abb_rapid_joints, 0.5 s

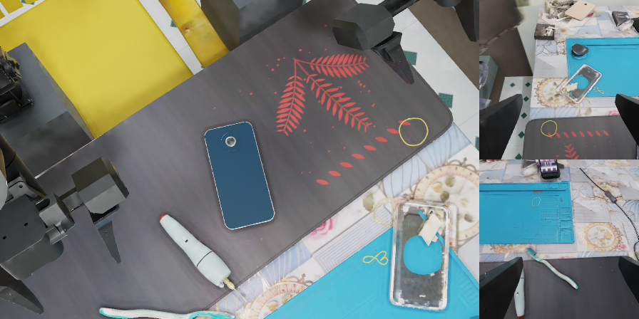R joints 1 71 73 -45 0 0, 355 -226 262, 73 0 -68, 1 -100 1, 86. L joints -1 71 74 -41 -2 -1, 365 226 280, 78 1 -62, 1 -100 -1, 85. Camera 480 -109 875, -22 14 -97, 55 84 0
T_ROB_R: MoveAbsJ [0.6,71.3,73.2,-44.5,0.3,0.0], vmax, fine, tool0;
T_ROB_R: g_MoveTo 86.0;
T_ROB_L: MoveAbsJ [-1.1,71.2,73.7,-41.0,-1.7,-0.9], vmax, fine, tool0;
T_ROB_L: g_MoveTo 85.3;

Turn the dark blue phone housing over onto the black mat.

T_ROB_L: MoveAbsJ [0.2,70.5,74.7,-42.5,-0.8,0.0], vmax, fine, tool0;
T_ROB_L: g_MoveTo 85.7;
